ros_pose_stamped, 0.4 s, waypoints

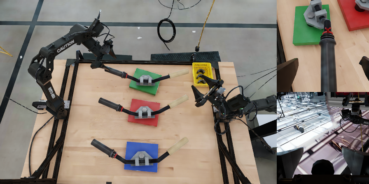R 107 -275 244, 69 69 22, -72 69 8, 80. L 246 167 189, -24 -60 -76, -93 36 1, 79. Camera -303 -1 1036, 41 2 -91, 2 -100 -1
right_pose: {position: {x: 0.1073, y: -0.2755, z: 0.2445}, orientation: {x: -0.216, y: 0.587, z: 0.327, w: 0.709}}
right_gripper: {position: 0.0798}
left_pose: {position: {x: 0.2459, y: 0.1667, z: 0.1885}, orientation: {x: 0.532, y: -0.774, z: 0.193, w: 0.286}}
left_gripper: {position: 0.0793}

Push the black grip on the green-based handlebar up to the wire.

finished: true
